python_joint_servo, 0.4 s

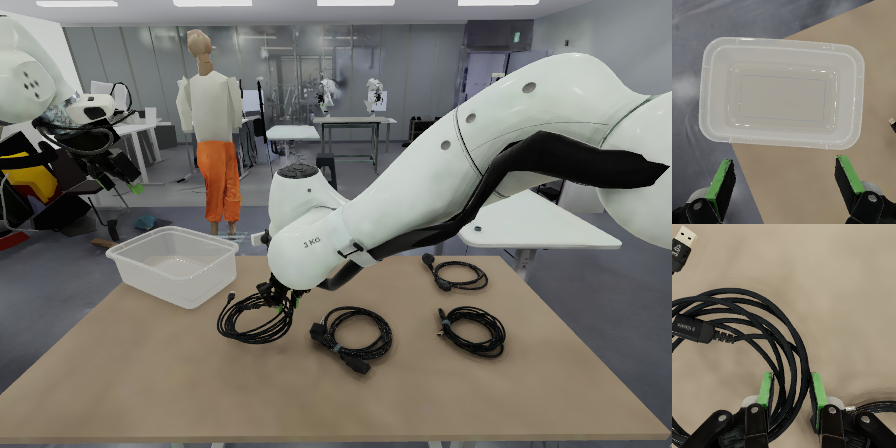R joints 28 19 20 -110 -14 141 23, 470 81 76, 21 16 -96, 58 -82 -1, 31. L joints -15 -13 22 -113 -7 123 31, 589 459 309, 38 -14 -91, -34 -94 0, 83. Camera -92 -30 535, 91 0 -41, 0 -100 0
right.servo_j([0.494, 0.326, 0.346, -1.917, -0.239, 2.465, 0.395])
right.gripper.move(0.031)
left.servo_j([-0.261, -0.223, 0.376, -1.979, -0.114, 2.150, 0.541])
left.gripper.move(0.083)

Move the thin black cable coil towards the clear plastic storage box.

right.servo_j([0.663, 0.521, 0.358, -1.626, -0.329, 2.343, 0.445])
right.gripper.move(0.000)
